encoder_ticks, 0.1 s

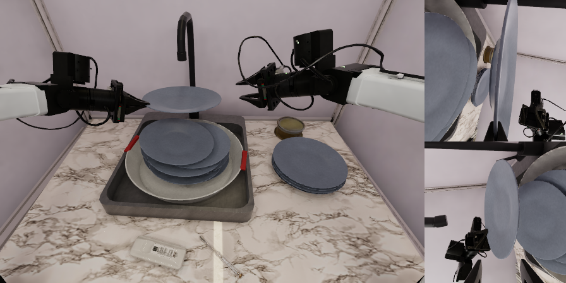R joints 28 105 95 -15 -28 78, 444 -83 307, 50 79 -36, -19 -31 -93, 37. L joints -12 102 80 -9 44 -76, 457 191 252, 48 -80 -35, 29 -24 93, 3. Camera -79 1 563, 77 -1 -64, 0 -100 2
2364,3237,3127,1881,1727,2932,37,1912,3203,2956,1951,2546,1187,3

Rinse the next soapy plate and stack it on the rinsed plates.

2381,3269,3182,1885,1749,2954,38,1917,3193,2974,1982,2586,1204,0
